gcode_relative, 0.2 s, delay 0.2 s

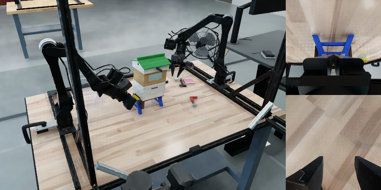R 122 -218 86, -34 42 -84, 81 59 -4, 29. L 12 116 64, 8 -77 -64, 99 10 0, 0. Camera -937 524 731, 76 -38 -52, -44 -90 0

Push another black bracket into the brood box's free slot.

T1 G91 G1 X13.5 Y-23.7 Z-11.9 A2.5 B2.6 C7.8 S35.4
T2 G91 G1 X0.0 Y0.0 Z0.0 A0.0 B0.0 C0.0 S0.4
